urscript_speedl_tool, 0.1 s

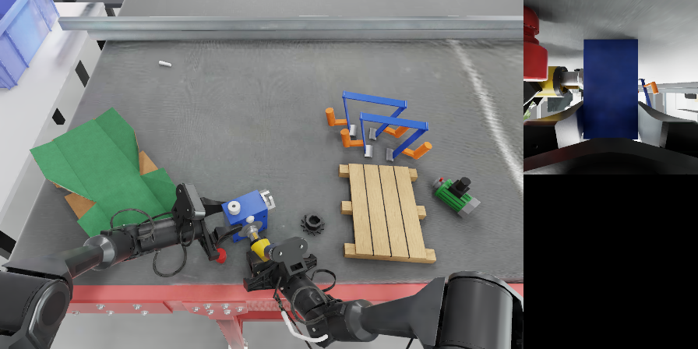R 2 708 281, -49 48 73, -87 -27 -41, 42. L -72 672 351, 86 32 41, -43 0 90, 54. Camera 746, 0 82 57, 100 1 0

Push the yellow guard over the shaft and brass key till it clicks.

speedl(in_tool([-0.031, 0.004, 0.045, -0.01, -0.02, 0.02]), a=5) # right
rq_move(255) # right
speedl(in_tool([0.000, 0.000, 0.000, 0.00, 0.00, 0.00]), a=5) # left
rq_move(214) # left
